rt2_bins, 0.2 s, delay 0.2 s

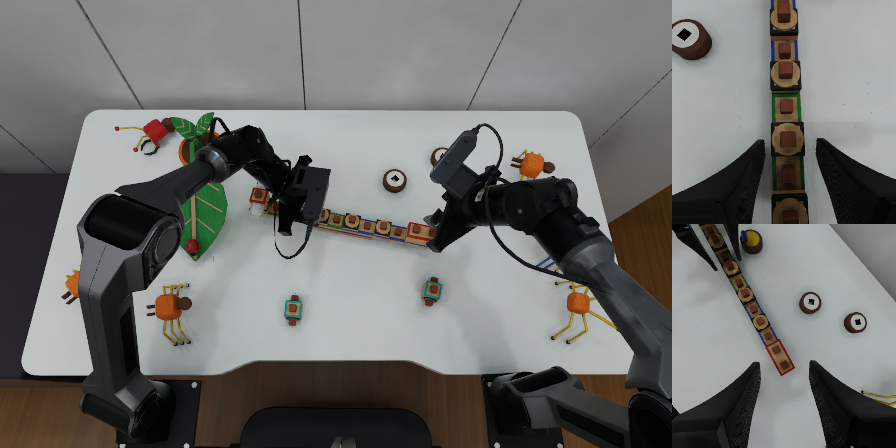R 293 -188 193, 35 27 -89, 75 -66 9, 45. L 352 28 59, -12 -48 -87, -97 24 0, 46. Camera -1 -1 854, 38 -1 -93, -2 -100 1

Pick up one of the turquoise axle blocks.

0 122 121 135 134 123 115 138 110 128 134 141 123 112 137
